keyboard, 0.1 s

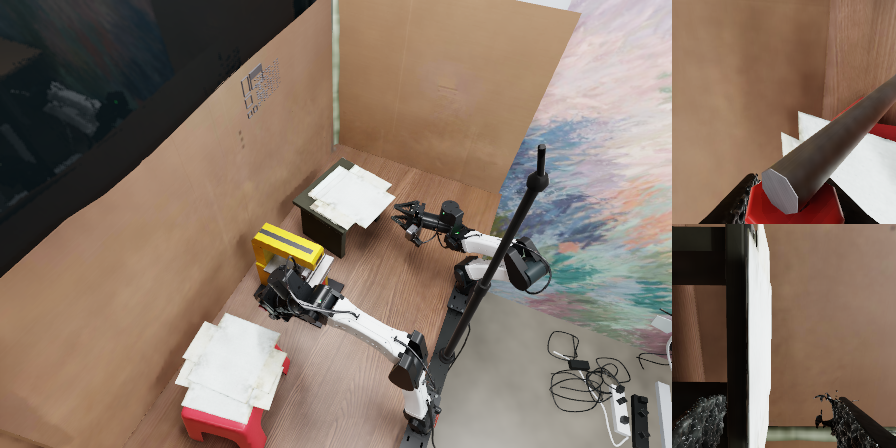R 212 1122 922, -95 0 32, 0 -100 -1, 54. L -198 1032 534, -68 64 35, 58 77 -28, 29. Camera 1367, 0 79 61, 100 0 0

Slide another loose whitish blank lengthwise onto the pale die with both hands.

R> x1 L> x1
